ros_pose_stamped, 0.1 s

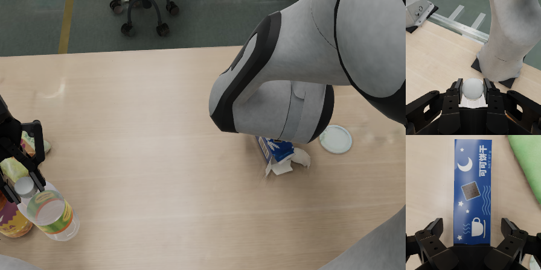R 405 -168 45, 18 6 -98, 33 -94 0, 85. L 172 243 233, -52 -31 -79, -52 85 0, 30. Camera -58 -26 805, 48 -1 -88, -1 -100 0
right_pose: {position: {x: 0.4046, y: -0.1680, z: 0.0453}, orientation: {x: -0.981, y: -0.168, z: -0.096, w: 0.016}}
right_gripper: {position: 0.0846}
left_pose: {position: {x: 0.1716, y: 0.2425, z: 0.2333}, orientation: {x: 0.257, y: -0.912, z: 0.085, w: 0.310}}
left_gripper: {position: 0.0296}

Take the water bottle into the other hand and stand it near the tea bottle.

right_pose: {position: {x: 0.4124, y: -0.1646, z: 0.0308}, orientation: {x: -0.981, y: -0.163, z: -0.103, w: 0.018}}
right_gripper: {position: 0.0848}
left_pose: {position: {x: 0.1729, y: 0.2437, z: 0.2205}, orientation: {x: 0.259, y: -0.909, z: 0.087, w: 0.316}}
left_gripper: {position: 0.0002}
